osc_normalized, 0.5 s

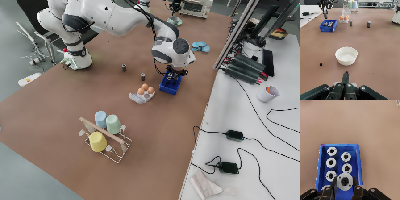R 728 -387 135, -2 49 -87, 100 7 1, 30. L 420 309 201, 8 -86 -50, -100 -9 -1, 0. Camera 832 -1083 769, -21 54 -82, 89 45 6

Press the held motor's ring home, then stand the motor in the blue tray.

[0.001, -0.002, -0.004, 0.000, 0.000, 0.000, 1.00, 0.000, 0.000, -0.001, 0.000, -0.001, -0.001, 0.99]
